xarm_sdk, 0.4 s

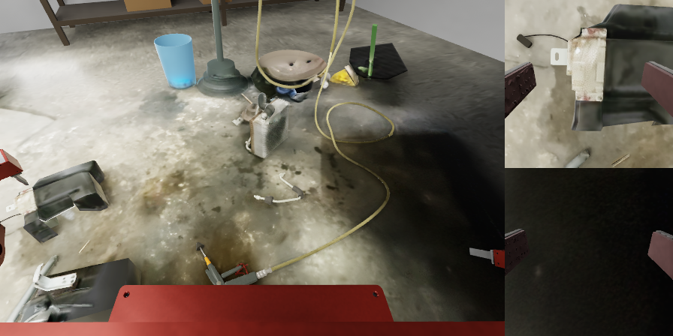R 423 -736 102, 55 -3 -83, -5 -100 0, 94. L 582 772 216, 33 29 -90, 65 -76 0, 87. Base. Camera 109 -1 815, 69 0 -73, 0 -100 0
right.set_servo_cartesian([422.9, -735.9, 102.1, -180.0, -33.7, -3.1])
right.set_gripper_position(850)
left.set_servo_cartesian([582.2, 771.5, 216.2, -179.8, -25.8, 40.4])
left.set_gripper_position(786)
base.move(0.0, 0.0, 0.0)

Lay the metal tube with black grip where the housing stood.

right.set_servo_cartesian([422.5, -735.9, 101.8, -180.0, -33.8, -3.0])
left.set_servo_cartesian([582.2, 771.5, 216.1, -179.8, -25.8, 40.4])
left.set_gripper_position(787)
base.move(0.5, 4.0, 1.2)
